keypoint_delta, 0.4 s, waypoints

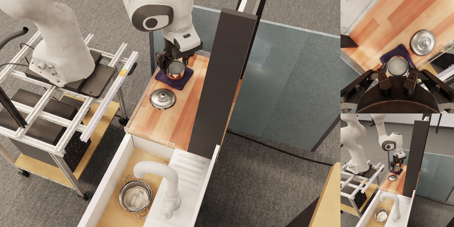R 18 798 717, 0 100 0, -87 0 -49, 62. Camera 943, 0 83 55, 100 0 0

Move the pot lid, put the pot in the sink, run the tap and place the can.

R503501501466499482535500520
